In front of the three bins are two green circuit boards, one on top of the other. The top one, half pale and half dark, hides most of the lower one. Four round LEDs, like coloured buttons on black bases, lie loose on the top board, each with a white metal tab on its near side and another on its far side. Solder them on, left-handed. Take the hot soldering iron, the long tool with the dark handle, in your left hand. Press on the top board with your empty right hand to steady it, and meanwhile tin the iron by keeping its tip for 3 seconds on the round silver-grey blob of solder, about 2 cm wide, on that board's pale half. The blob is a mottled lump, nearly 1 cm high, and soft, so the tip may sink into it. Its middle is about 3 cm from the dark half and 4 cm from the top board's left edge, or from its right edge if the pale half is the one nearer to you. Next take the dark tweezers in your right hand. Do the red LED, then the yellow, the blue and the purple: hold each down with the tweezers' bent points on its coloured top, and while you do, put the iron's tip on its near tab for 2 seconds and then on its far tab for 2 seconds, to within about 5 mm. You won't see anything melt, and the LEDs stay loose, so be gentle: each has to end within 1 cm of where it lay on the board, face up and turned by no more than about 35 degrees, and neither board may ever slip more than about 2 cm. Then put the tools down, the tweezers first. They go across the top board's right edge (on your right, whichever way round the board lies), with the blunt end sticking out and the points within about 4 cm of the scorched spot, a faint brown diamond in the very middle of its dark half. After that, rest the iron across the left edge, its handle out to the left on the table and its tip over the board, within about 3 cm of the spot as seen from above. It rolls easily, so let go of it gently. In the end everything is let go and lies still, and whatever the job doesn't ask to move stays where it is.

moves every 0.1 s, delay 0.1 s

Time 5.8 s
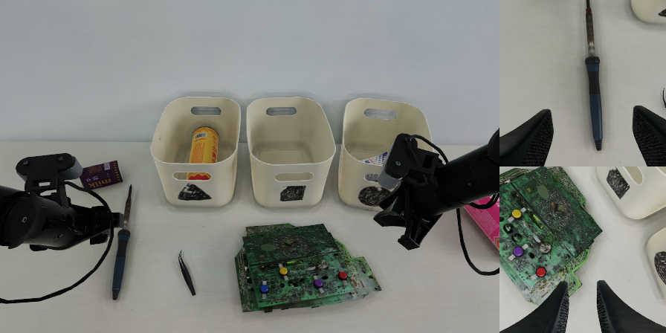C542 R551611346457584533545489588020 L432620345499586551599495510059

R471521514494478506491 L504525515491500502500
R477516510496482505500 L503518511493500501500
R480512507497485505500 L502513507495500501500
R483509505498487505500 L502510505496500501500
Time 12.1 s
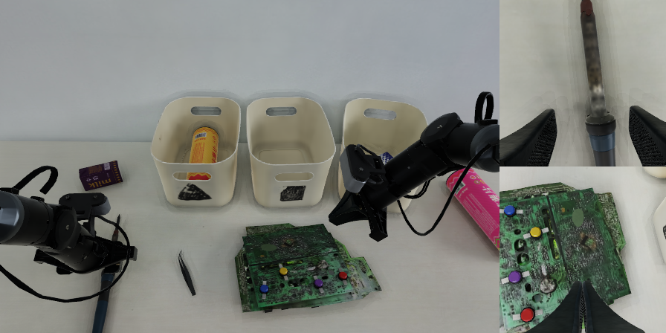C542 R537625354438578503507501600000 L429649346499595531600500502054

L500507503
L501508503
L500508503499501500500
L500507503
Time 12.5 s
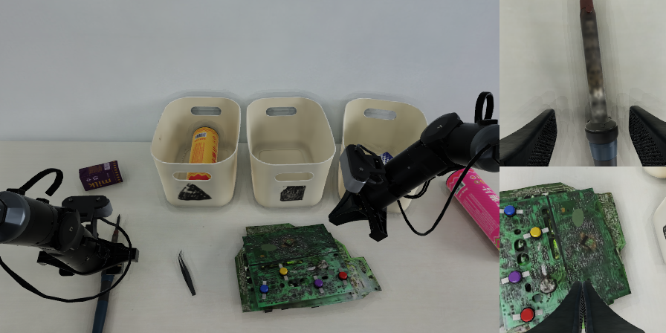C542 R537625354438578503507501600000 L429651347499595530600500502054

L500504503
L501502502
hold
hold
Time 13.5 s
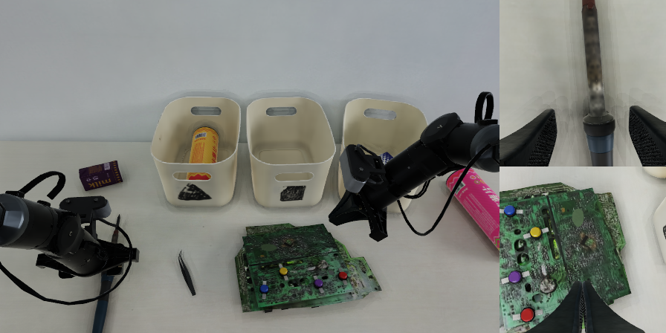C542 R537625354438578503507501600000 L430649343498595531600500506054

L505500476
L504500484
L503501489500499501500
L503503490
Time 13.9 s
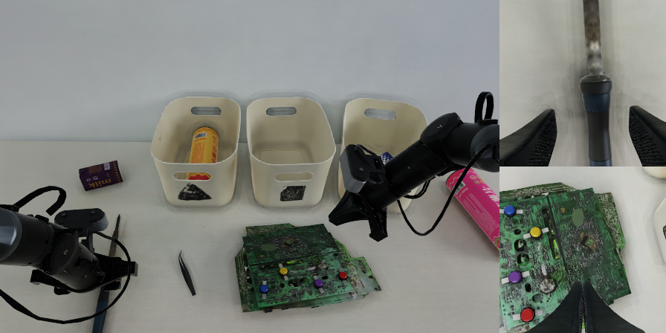C542 R537625354438578503507501600000 L430650338498596529600500508054

L503504489
L503504489
L503503490
L503504492
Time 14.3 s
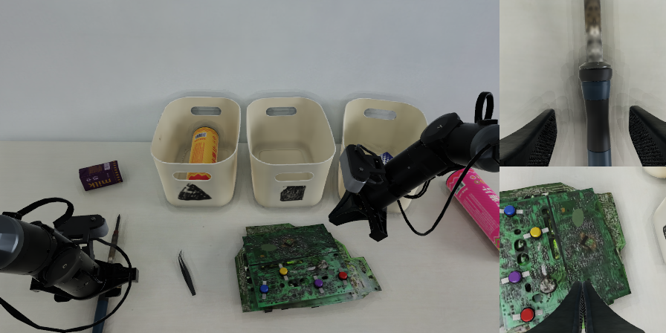C542 R537625354438578503507501600000 L431651335496595530600501509054

L503505493
L502504495
L502503495
L501503495
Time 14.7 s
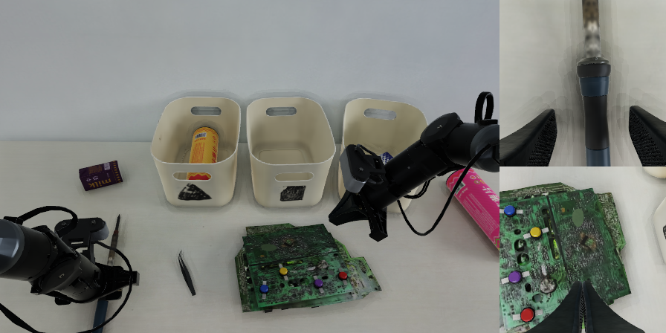C542 R537625354438578503507501600000 L431651335497595531600501509054

L501503494
L501503494
L501503494
L501503495
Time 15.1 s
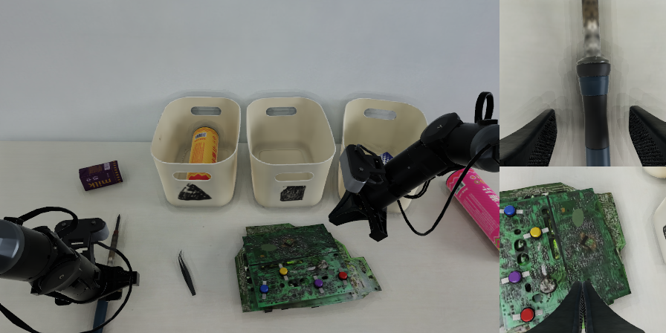C542 R537625354438578503507501600000 L431652335497595531600501509054

L501502497
hold
hold
hold
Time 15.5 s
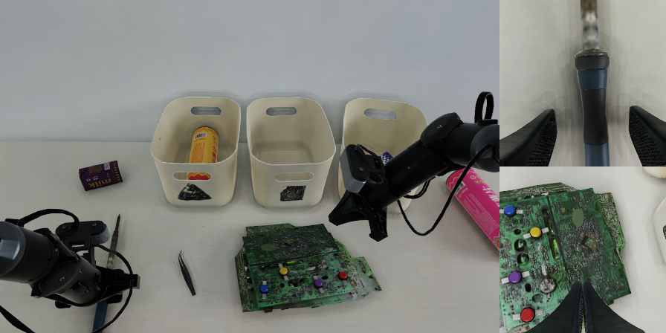C542 R537625354438578503507501600000 L431652334497595530600501509054

L500500500500500499460
L500500500500500499460
L500500500500500500462
L499500500500499500481
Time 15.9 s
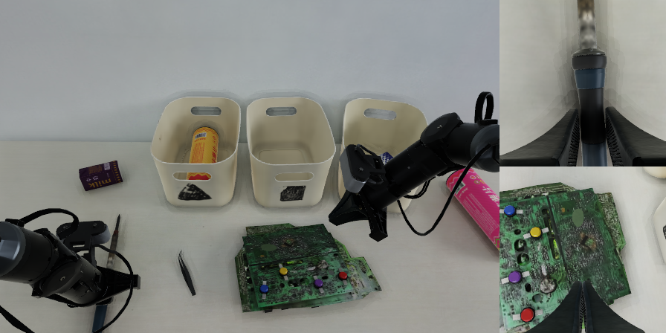C542 R537625354438578503507501600000 L432652334497595530600500508018

L499500500500499500483
L499500500500500500483
L499500500500500500483
L498491500500500501490
L497482500501499502490
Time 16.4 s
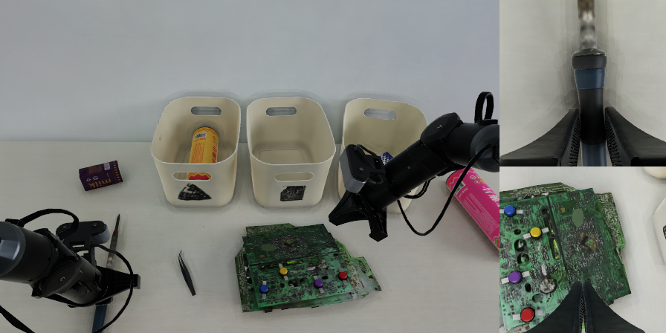C542 R537625354438578503507501600000 L432652334497595530600500508018

L498468497501501502490
L500459496502502501490
L503461497502504500490
L509461494501509501490
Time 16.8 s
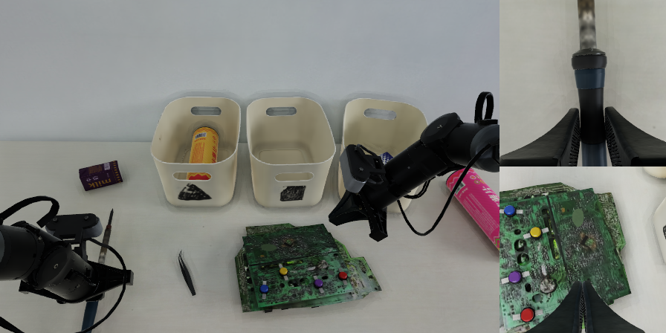C542 R537625354438578503507501600000 L430644331495595530600502508018

L514460491500514502490
L513467493500513502490
L517473498499516503490
L522478502498519504490
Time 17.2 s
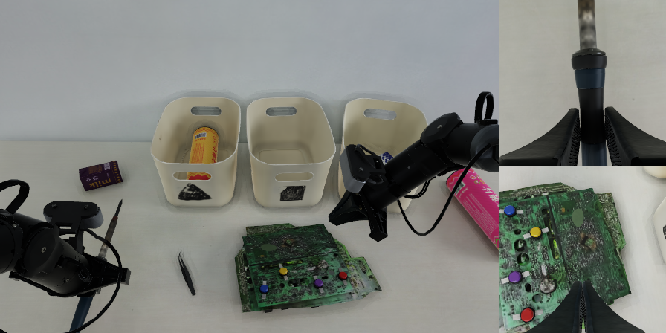C542 R537625354438578503507501600000 L434633328497596529600505493018

L527480506498522506490
L529482509498523507490
L529484510498523507490
L528486509497523508490
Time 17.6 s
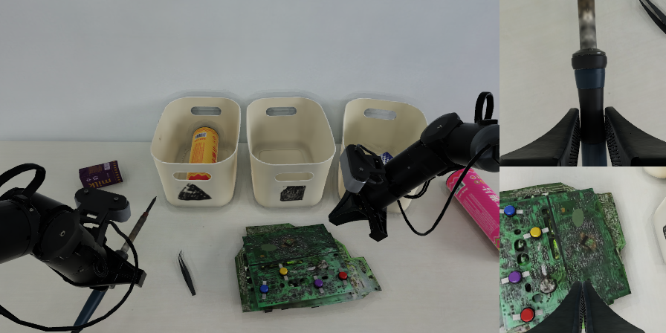C542 R537625354438578503507501600000 L442629329498596526596509472018

L528487508497524509490
L529487507498524509490
L529488507498524509490
L529488507499523510490
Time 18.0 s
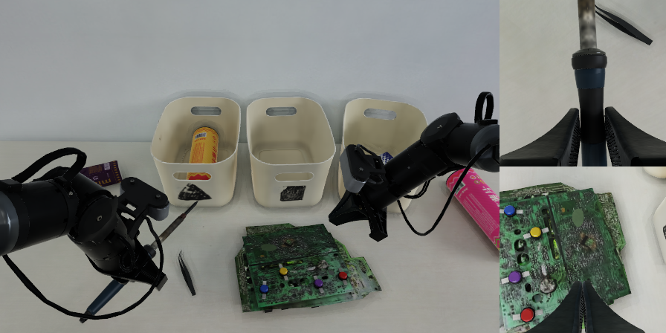C542 R537625354438578503507501600000 L453625331496597523582517445018

L529488508499523510490
L528487508499523510490
R496510502500500497500 L528487509500523510490
R493519504501501494500 L528488509500523509490
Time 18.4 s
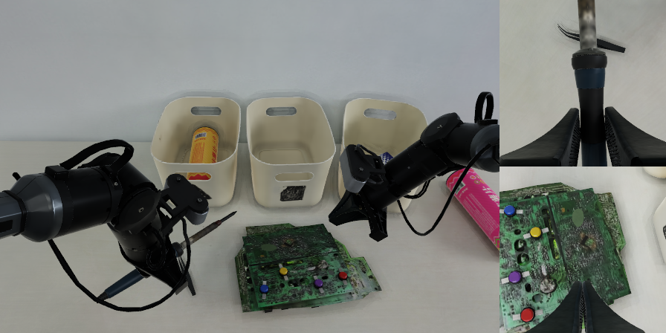C542 R536625354438579503506502600000 L463623333491597523562523425018

R490531507502501490500 L527488509500523509490
R489539510504502487500 L526489510500523509490
R493531508503502490500 L518491508501516507490
R497523507503501492500 L519491509501516507490
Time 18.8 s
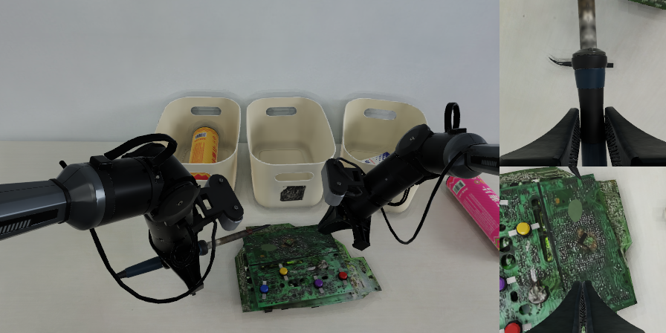C542 R532634355445584503506500600000 L471621335489596524543527414018

R498519505502501494500 L521491510501518508490
R500519505501501495500 L526490512501522509490
R501518505500501496500 L526490512501523509490
R501512504500501497500 L518491509501516506490
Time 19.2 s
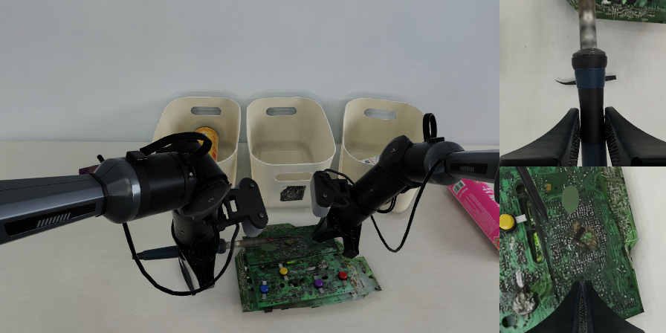C542 R531641356450587503506500600000 L480620339486595528518530406018

R502510504 L516493507501513506490
R502509504500501498500 L515494506502511505490
R502509504 L515494505502511505490
R502507504 L512494505501509504490
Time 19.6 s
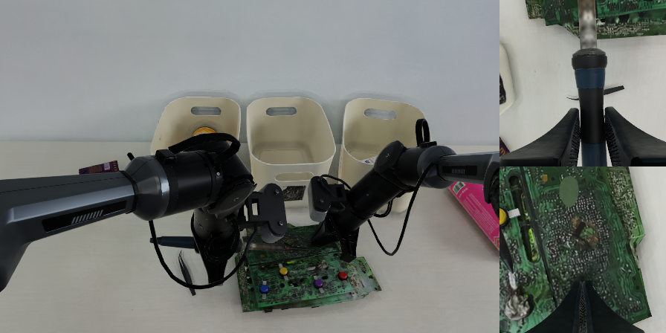C542 R531644356451587502506502600000 L485620340485594530505531405018

R502504503 L510496504501506503490
R502503503 L507498503501504502490
R502503503 L507500503501503501490
R502503503 L507500503502503501490
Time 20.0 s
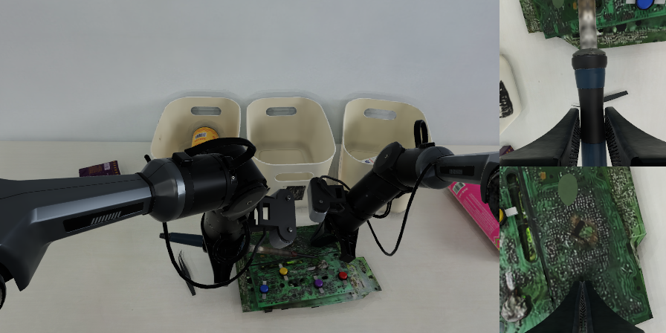C542 R531645356451587501506502600000 L487621341484594530498530405018

R502503503 L508499503502503501490
R501503502 L507497503
R501503501 L505495503
R501503501 L505493504
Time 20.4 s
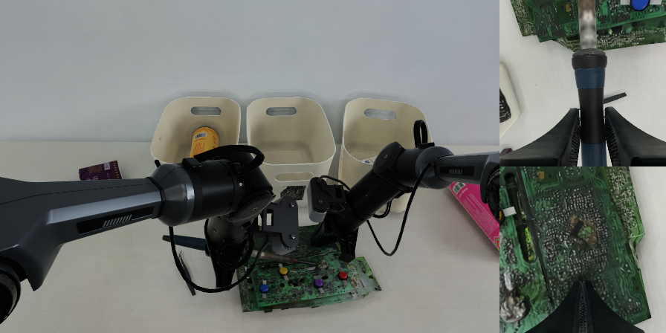C542 R531645357451587502507501600000 L488623340482594530495530405018

R501502500 L505493504
R501502499 L504493504
R501502499 L504493504
R501502499 L504494503
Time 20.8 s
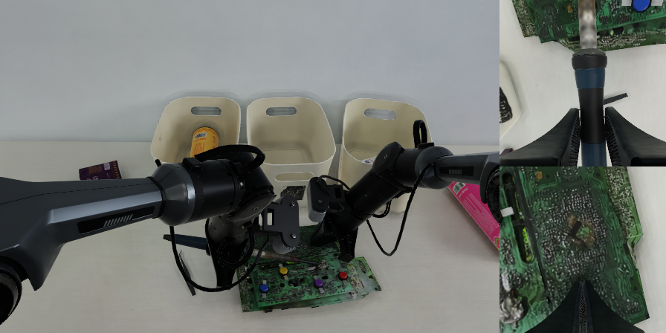C542 R531645357452587502507501600000 L489623341483594531495531405018

R501502499 L502496501
R501502499 L501498500
hold
hold
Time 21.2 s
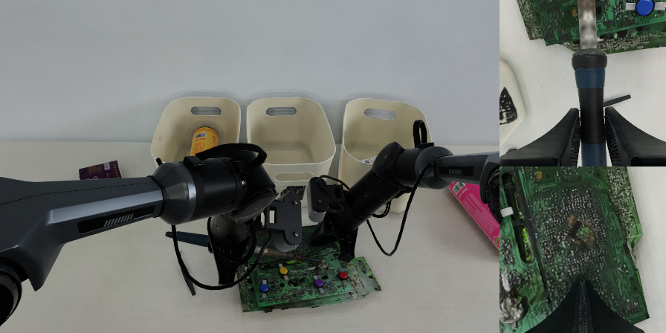C542 R531645357452587503507501600000 L489622341483593532495531405018

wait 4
L501499501
L503500502
L503504502
L503508501
L501509500
L501511500
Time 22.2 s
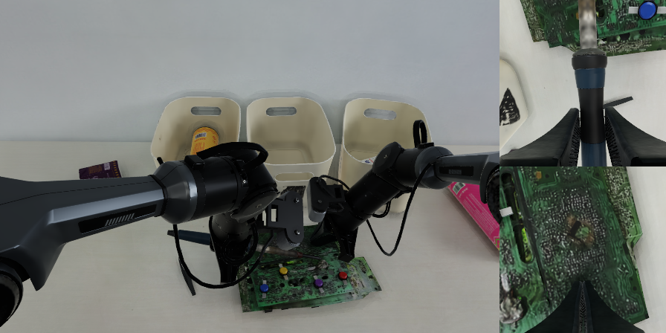C542 R531645357452587503507501600000 L490622342484593533495532405018

L501512500
L500514499
L499514498
L498514498
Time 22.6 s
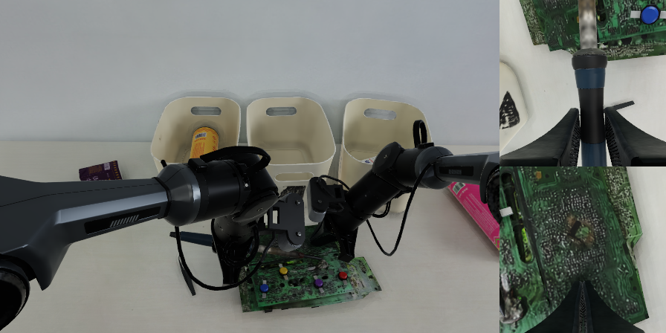C542 R531645357452587503507501600000 L491623342484593533495533406018

L499511499
L499509499
L499508499
L499507499
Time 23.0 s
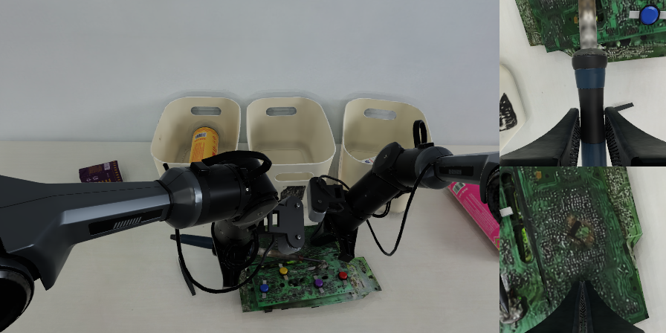C542 R531645357452587503507501600000 L491625342484593533495533406018

L499507499
L498506498
L498504499
L499502499
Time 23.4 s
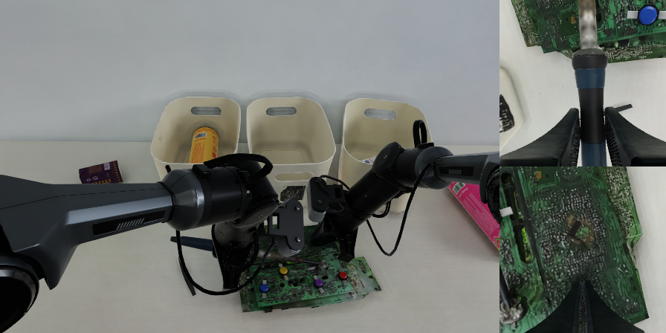C542 R531645357452587503507501600000 L490626342484593532495532405018

hold
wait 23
L495491500500499498490
L490482499500499496490
R498492499501499500500 L477478500500497495490
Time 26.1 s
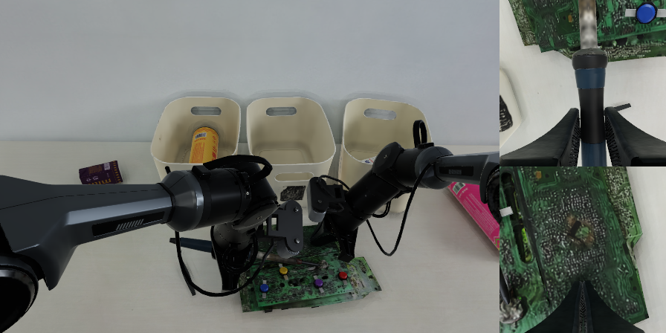C542 R531645357452587503507501600000 L490625342484593532495532405018

R496483499503499501500 L467478503499495494490
R496483499503499501500 L471485503498495496490
R491474498505500501500 L470492504497494496490
R486464498506502501500 L465497504496492496490
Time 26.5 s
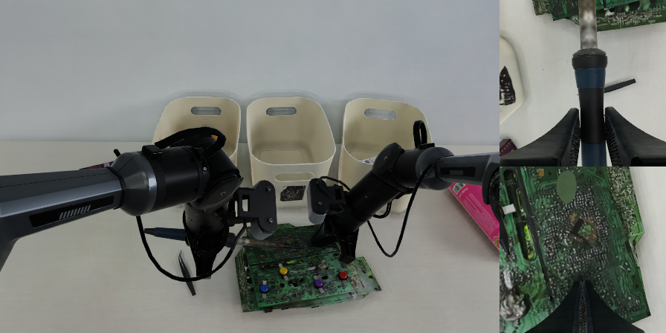C542 R531644356453588503506499600000 L480619343487594531503531405018

R482456499508504501500 L460499504496490496490
R485461502507504502500 L469499504497493497490
R485471502505507501514 L470498503497493496490
R483479501503511500508 L467498502497492495490
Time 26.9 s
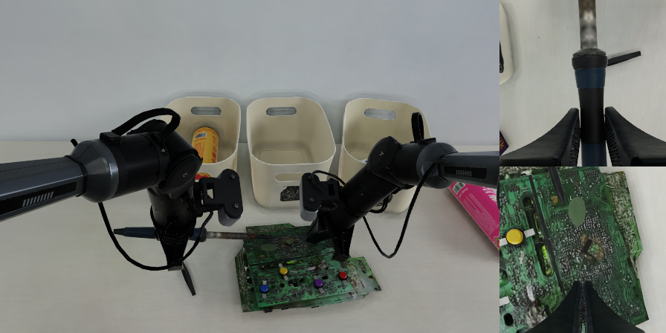C542 R527637354455589508510496599004 L467619345486596525513527405018

R482482500503514500500 L461498501497490494490
R484481501503511501500 L470499500498492496490
R483482502503511502500 L470499498499492496490
R481483502503512502500 L467499497499491495490
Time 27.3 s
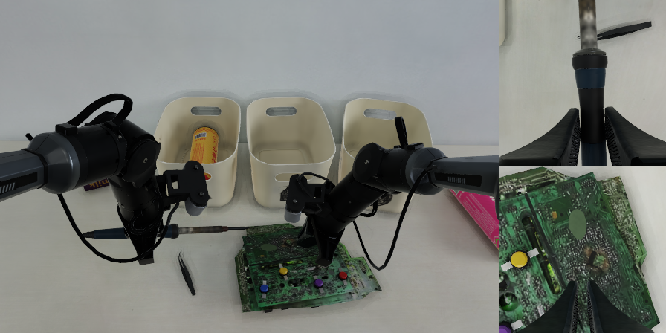C542 R523638352460591513520495598007 L456620345487597521523524406018

R479484502503515502500 L461499496499489494490
R483483502503511502500 L471498497499492495490
R482482502504511503506 L471498495499492494490
R479481501504512504506 L468498492500491494490
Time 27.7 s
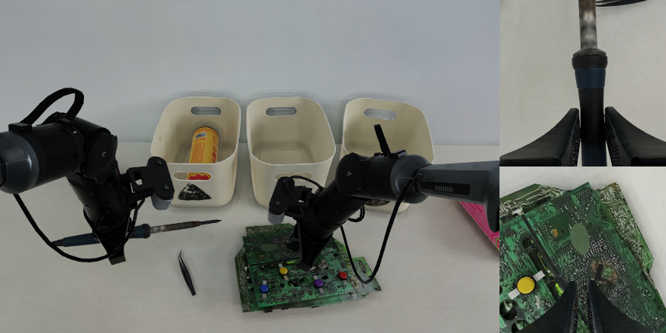C542 R518638351464591518534495594009 L443620344489598518536520409018

R476481501504515505500 L462499490500488493490
R480481502504511505500 L472499492500491495490
R478480501504511506500 L473499491501491494490
R475480499504512507500 L470498488502490494490
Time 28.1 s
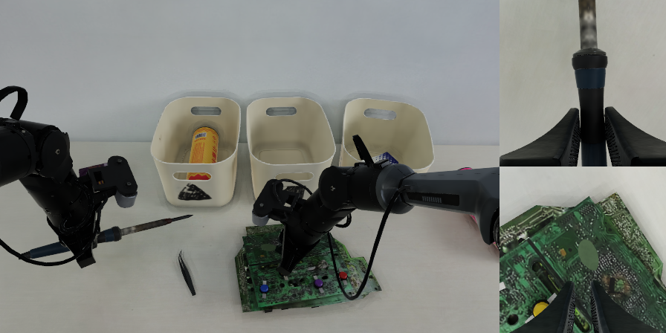C542 R513639350466591524546494589012 L432620341492598516548517414018

R475480499504513507500 L468498487502488494490
R469481495503514508508 L472498488502490494490
R465481492503515509508 L478499490502491495490
R463482490502516509507 L488499494502495496490
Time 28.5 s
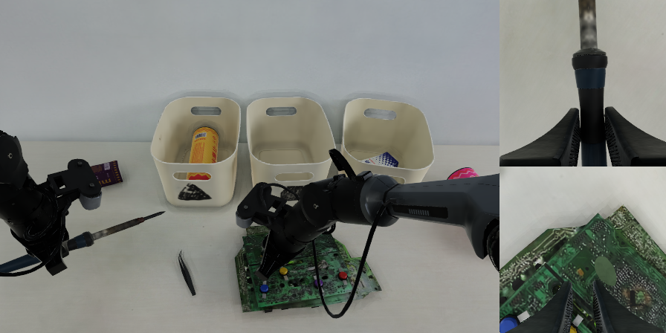C542 R505638347467589530559495581019 L421620337496599516559515421018

R463485489501516509500 L496498498502498498490
R464488490500515508505 L500498501
R464489491500515508500 L501498502
R465488493502515507505 L501498501
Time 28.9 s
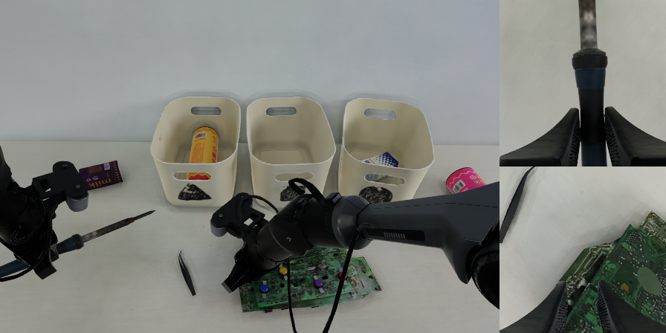C542 R495640341469589534571498570025 L419620336496599516561515423018

R466488494503515506500 L501498501
R468488497504515505505 L501498501
R471488499504516504500
R472487500506516505500
